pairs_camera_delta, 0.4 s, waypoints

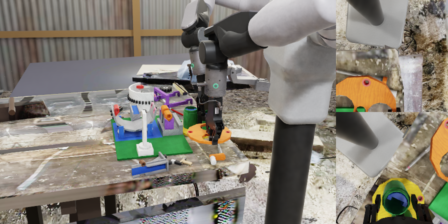R 140 7 1271, 19 96 19, -69 27 -67, 57. L 129 80 1069, 0 93 38, 24 37 -90, 8. Camera 531, 0 -93 -36

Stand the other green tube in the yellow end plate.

R: position x=-9 y=-42 z=-7 rotation rx=+0.1 ry=+0.4 rz=+0.0 grip=-1 | L: position x=+0 y=+0 z=+0 rotation rx=-0.1 ry=+0.0 rz=+0.0 grip=-8
